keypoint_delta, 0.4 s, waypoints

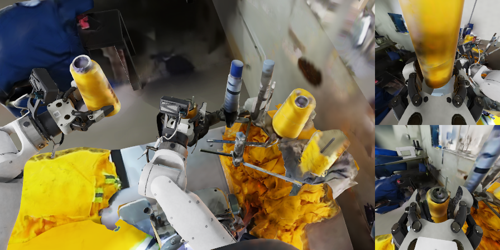R 4 717 471, 25 5 97, 97 1 -25, 87. L -198 590 406, 79 0 61, 61 0 -79, 73. Camera 1061, 0 87 49, 100 0 0

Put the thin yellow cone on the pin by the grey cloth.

R499512499503501499495501502 L500500500475500532524500467
